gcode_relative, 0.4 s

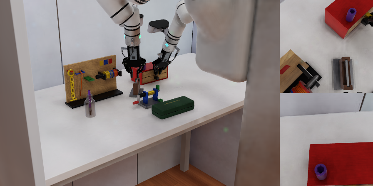R 489 -138 53, 47 -2 -88, -5 -100 0, 12. L 416 47 104, 18 -18 -97, -72 -70 0, 17. Camera -631 852 578, 72 -57 -39, -62 -78 0

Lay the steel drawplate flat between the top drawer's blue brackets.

T1 G91 G1 X-10.6 Y0.6 Z-0.1 A-0.1 B0.1 C-0.1 S0.0
T2 G91 G1 X0.0 Y0.0 Z0.0 A0.0 B0.0 C0.0 S16.4
